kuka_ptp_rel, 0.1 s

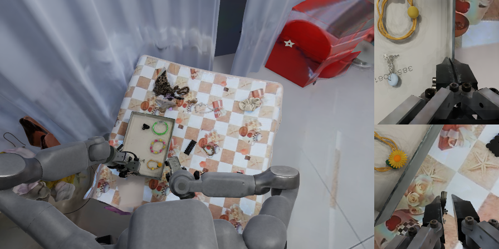R joints -20 60 -52 115 108 -23 81, 347 14 68, 37 12 -92, 31 -95 0, 15. L joints -41 -44 115 -101 -39 1 34, 346 173 76, -13 -38 -92, -96 29 2, 3. Camera 27 -32 1415, 37 -2 -93, -8 -100 -1

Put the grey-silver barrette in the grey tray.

R: PTP_REL {A1 2.57, A2 0.22, A3 -0.87, A4 0.38, A5 2.26, A6 0.70, A7 0.00}
R: GRIP(0.0)
L: GRIP(0.0)
